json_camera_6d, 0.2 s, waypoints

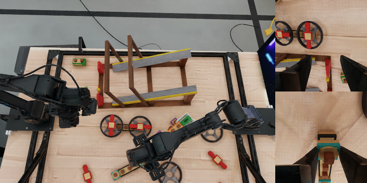R 25 292 949, -23 49 84, 44 82 -36, 31. L -214 86 885, 27 41 87, -96 8 26, 45. Camera 1029, 1 -40 -92
{"right": {"position": [0.025, 0.292, 0.949], "rotation": [0.868, -0.292, 0.402, 0.442, 0.823, -0.357], "gripper": 0.031}, "left": {"position": [-0.214, 0.086, 0.885], "rotation": [-0.039, 0.910, -0.413, -0.962, 0.078, 0.263], "gripper": 0.045}}

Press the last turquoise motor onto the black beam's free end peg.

{"right": {"position": [0.026, 0.293, 0.953], "rotation": [0.869, -0.294, 0.399, 0.443, 0.820, -0.361], "gripper": 0.012}, "left": {"position": [-0.214, 0.086, 0.885], "rotation": [-0.039, 0.910, -0.413, -0.961, 0.079, 0.263], "gripper": 0.046}}
